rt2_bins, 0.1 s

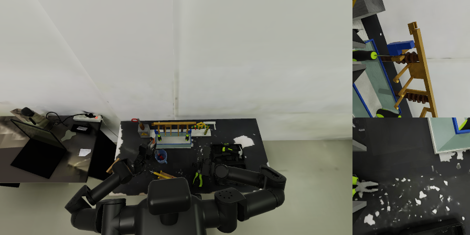R 272 -206 107, 24 6 -97, -22 -97 -12, 70. L 429 111 190, 80 -42 -43, -48 -88 -2, 23. Camera 44 -28 1300, 46 -3 -89, -6 -100 0

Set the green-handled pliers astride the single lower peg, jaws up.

0 119 126 120 126 139 121 88 133 135 116 130 130 128 197
